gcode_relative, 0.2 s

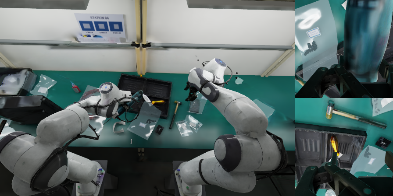R 463 -308 266, 1 29 -96, -100 3 0, 82. L 406 108 199, 19 -18 -97, 69 72 0, 58. Camera -99 -24 1189, 50 -2 -87, 0 -100 2

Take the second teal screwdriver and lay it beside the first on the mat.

T1 G91 G1 X-1.3 Y28.4 Z8.8 A0.0 B0.0 C6.1 S81.9
T2 G91 G1 X-5.0 Y-27.4 Z1.3 A-0.2 B-0.1 C-4.5 S18.0
